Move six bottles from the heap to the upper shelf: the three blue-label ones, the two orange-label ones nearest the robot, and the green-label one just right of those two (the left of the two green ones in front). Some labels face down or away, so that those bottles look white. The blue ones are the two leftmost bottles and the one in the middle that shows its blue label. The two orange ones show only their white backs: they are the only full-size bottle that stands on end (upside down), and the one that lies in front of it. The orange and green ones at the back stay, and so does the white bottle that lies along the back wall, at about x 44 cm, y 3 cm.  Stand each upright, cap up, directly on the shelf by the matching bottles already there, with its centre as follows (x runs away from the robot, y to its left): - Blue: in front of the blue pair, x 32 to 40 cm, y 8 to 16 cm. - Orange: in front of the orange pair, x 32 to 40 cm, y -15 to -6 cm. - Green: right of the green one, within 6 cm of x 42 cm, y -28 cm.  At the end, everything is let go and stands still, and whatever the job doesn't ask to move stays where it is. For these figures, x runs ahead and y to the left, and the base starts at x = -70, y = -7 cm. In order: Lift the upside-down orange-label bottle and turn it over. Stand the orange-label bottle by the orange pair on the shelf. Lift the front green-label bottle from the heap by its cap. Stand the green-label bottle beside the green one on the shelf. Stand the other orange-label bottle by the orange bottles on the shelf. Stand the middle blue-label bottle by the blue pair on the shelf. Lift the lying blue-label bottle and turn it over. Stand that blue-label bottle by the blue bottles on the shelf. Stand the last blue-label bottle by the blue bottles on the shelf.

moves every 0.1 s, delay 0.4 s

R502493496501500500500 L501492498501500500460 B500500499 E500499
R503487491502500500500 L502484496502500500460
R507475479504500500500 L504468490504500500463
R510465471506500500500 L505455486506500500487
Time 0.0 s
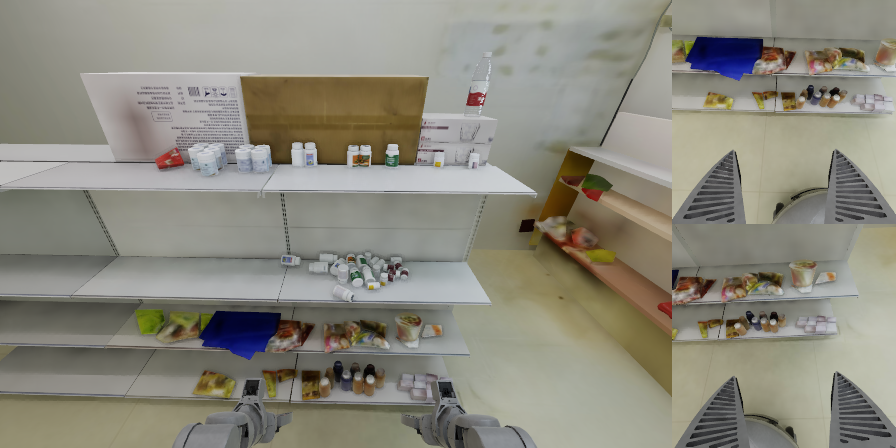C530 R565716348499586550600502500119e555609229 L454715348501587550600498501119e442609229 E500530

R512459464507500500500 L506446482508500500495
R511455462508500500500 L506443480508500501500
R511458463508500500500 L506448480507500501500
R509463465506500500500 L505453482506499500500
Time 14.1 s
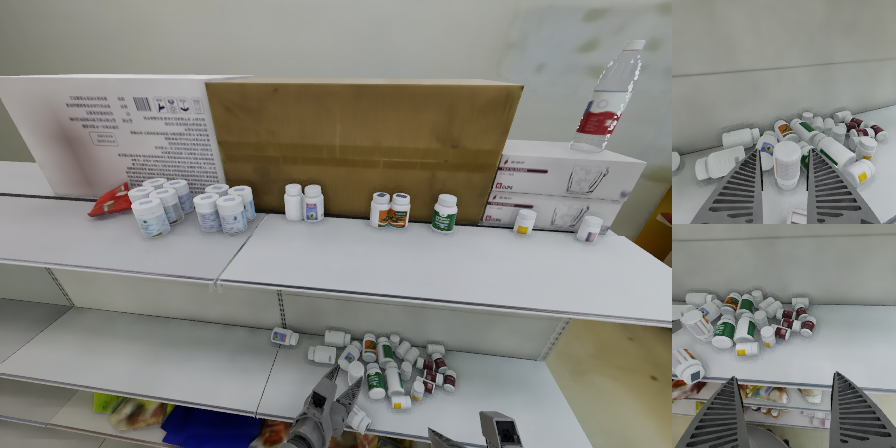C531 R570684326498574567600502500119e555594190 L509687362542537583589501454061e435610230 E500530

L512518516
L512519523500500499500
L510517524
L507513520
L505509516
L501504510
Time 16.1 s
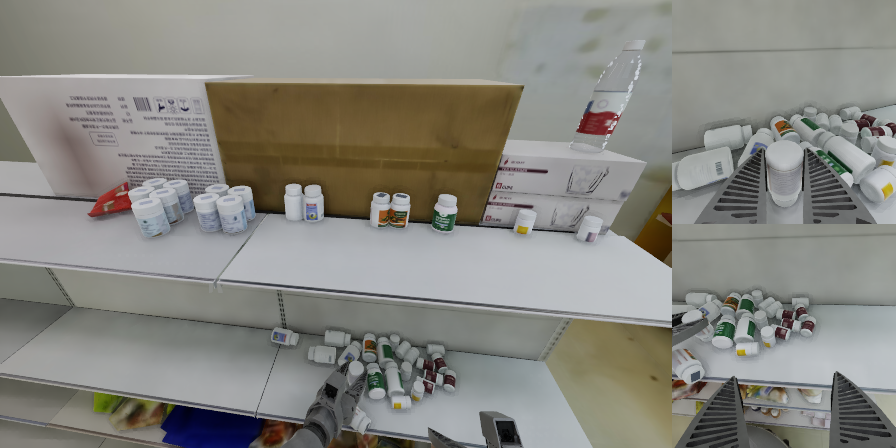C531 R570684326498574567600502500119e555594190 L515697372542537583589500454048e443611248 E500530

L500490498
L501480496
L498472493
L496466491499501501490
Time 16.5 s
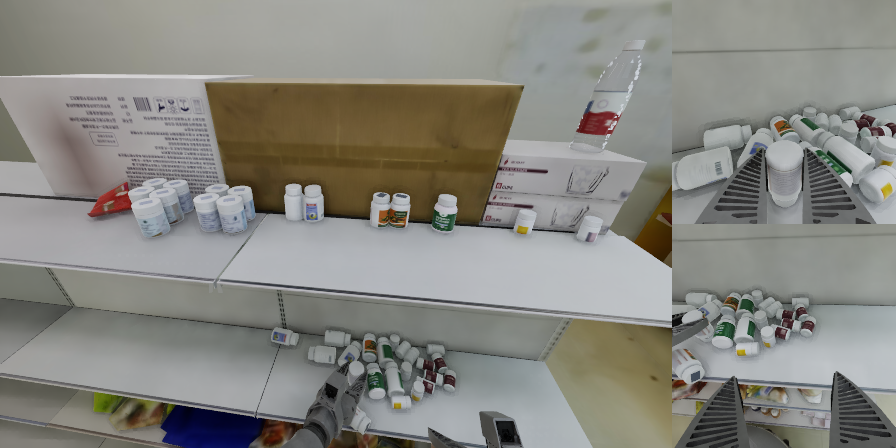C531 R570684326498574567600502500119e555594190 L515698372543537583589500454047e442611247 E500530

L492472493495506507490
L487481495491509512490
L480495501488512518490
L478506503487515522490
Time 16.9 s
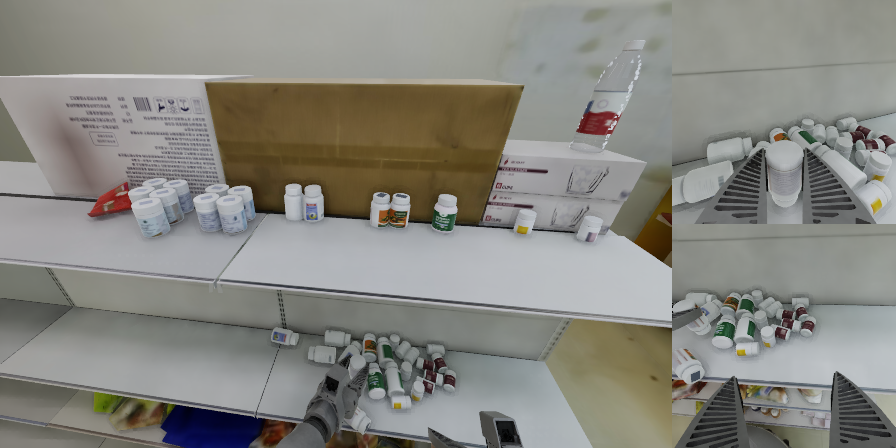C531 R570684326498574567600502500119e555594190 L516687372543536583589500454047e440611240 E500530

L473511507489516526490
L469514508490516529490
L465515509491517531490
L463513512493517531490
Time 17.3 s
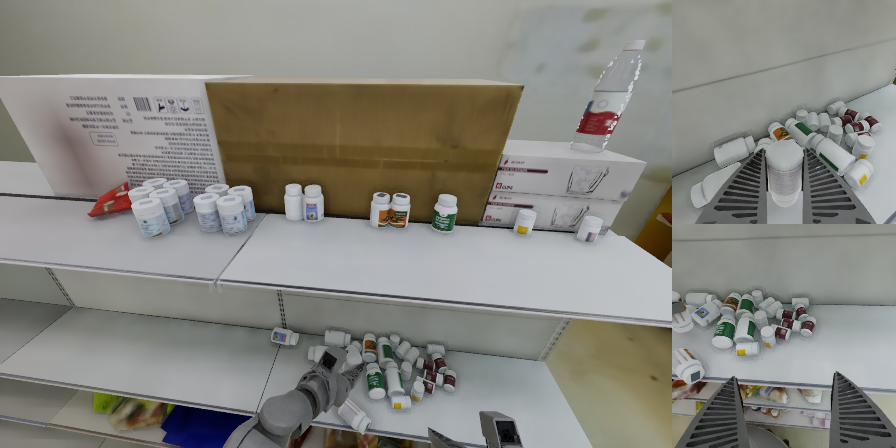C531 R570684326498574567600502500119e555594191 L512682369546556569580508441047e432609240 E500530

L458513514495517531490
L458512513496519530490
L456509513496519529490
L456507513496518529490
